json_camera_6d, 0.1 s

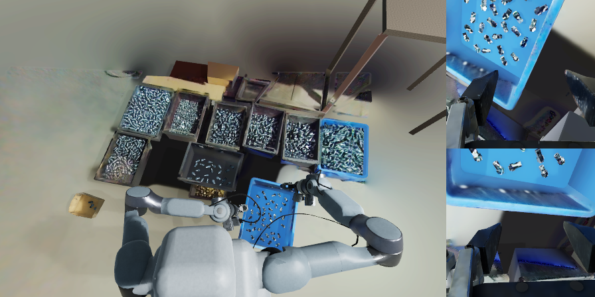R 362 217 1322, -26 14 96, -97 -8 -25, 64. L 103 332 1263, 41 20 89, -90 25 36, 66. Camera 1516, 1 -40 -92
{"right": {"position": [0.362, 0.217, 1.322], "rotation": [-0.039, 0.987, -0.155, -0.966, -0.076, -0.247], "gripper": 0.064}, "left": {"position": [0.103, 0.332, 1.263], "rotation": [0.154, 0.948, -0.279, -0.900, 0.251, 0.356], "gripper": 0.066}}

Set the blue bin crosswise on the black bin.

{"right": {"position": [0.376, 0.251, 1.320], "rotation": [-0.086, 0.982, -0.170, -0.969, -0.123, -0.217], "gripper": 0.066}, "left": {"position": [0.106, 0.339, 1.271], "rotation": [0.099, 0.964, -0.247, -0.911, 0.188, 0.366], "gripper": 0.066}}
